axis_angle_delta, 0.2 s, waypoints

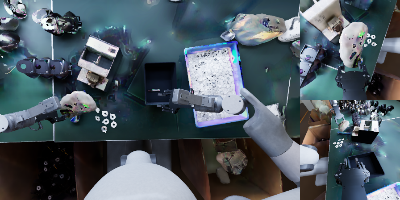R 291 -82 179, 3 80 -60, 99 -9 -6, 36. L 249 326 97, 17 -43 -89, -89 -45 5, 53. Camera 301 6 877, -1 -6 -100, 1 -100 6

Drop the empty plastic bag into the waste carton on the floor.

right position: -2.8 -0.6 2.8; rotation: 0.68 0.34 -0.65 26.7; gripper: 6.9
left position: 2.0 -13.2 1.5; rotation: -0.69 -0.71 0.13 21.2; gripper: 1.3
